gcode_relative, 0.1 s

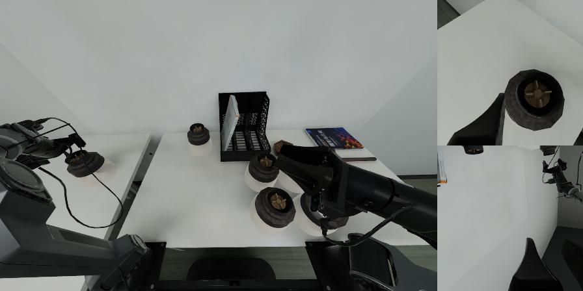R 144 -79 348, 54 84 0, -83 54 14, 36. L 300 643 202, 45 51 -73, 75 -66 0, 99. Camera 1 40 539, 68 3 -73, 0 -100 -3

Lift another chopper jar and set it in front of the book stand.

T1 G91 G1 X0.0 Y0.0 Z0.0 A0.0 B0.0 C0.0 S36.5
T2 G91 G1 X2.5 Y2.3 Z-8.3 A0.2 B0.3 C-0.1 S99.8
